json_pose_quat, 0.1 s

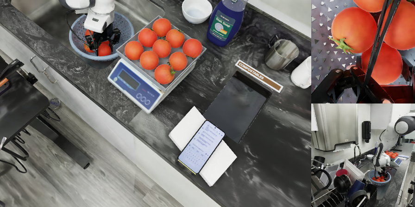R 489 -206 -115, -17 0 -99, 91 -38 -16, 60. Camera 135 -717 672, 35 22 -91, 63 -78 6
{"arm": {"position": [0.489, -0.206, -0.115], "rotation": [0.047, -0.827, -0.555, 0.072], "gripper": 0.060}}

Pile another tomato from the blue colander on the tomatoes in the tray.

{"arm": {"position": [0.490, -0.206, -0.113], "rotation": [0.048, -0.827, -0.555, 0.073], "gripper": 0.020}}
